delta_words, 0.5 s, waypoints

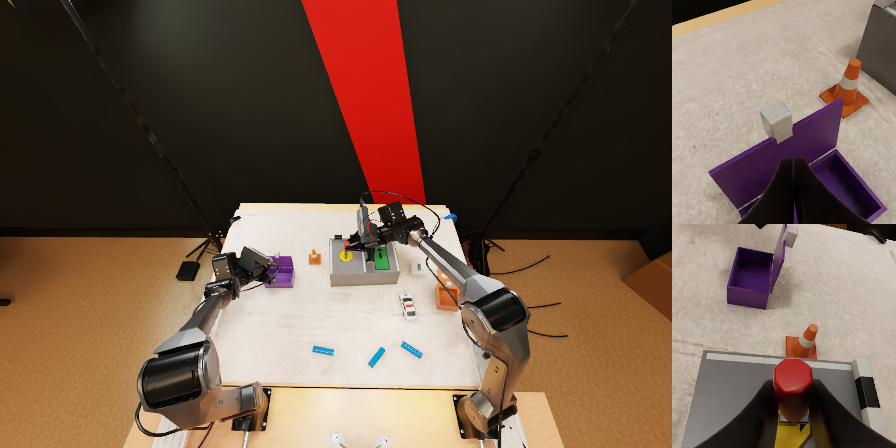R 25 714 495, -81 57 11, -3 -23 97, 16. L -241 764 462, 43 57 70, 85 0 -53, 0. Camera 876, -2 77 63, 100 3 0

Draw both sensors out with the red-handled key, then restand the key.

R down 19 near 4 tipaway 0 close 16 L left 1 tipaway 0
